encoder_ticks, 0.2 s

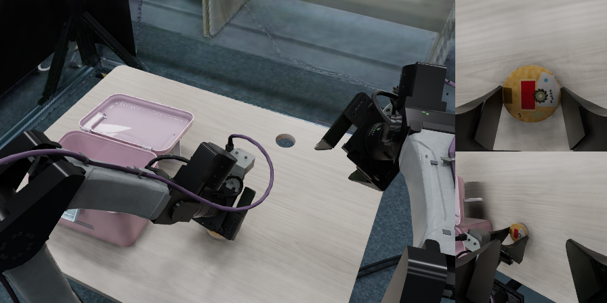R joints 12 104 96 -42 -22 29, 429 -62 204, 51 48 -71, 0 -83 -56, 78. L joints -20 89 40 1 -7 -8, 341 120 28, 66 -12 -74, -17 -98 0, 69. Camera -120 -113 771, 62 30 -73, 44 -90 0
2182,3230,3137,1568,1800,2377,78,1815,3066,2504,2059,1972,1957,69

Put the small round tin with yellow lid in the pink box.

2217,3283,3131,1698,1746,2466,77,1819,3034,2550,1950,1977,1957,58
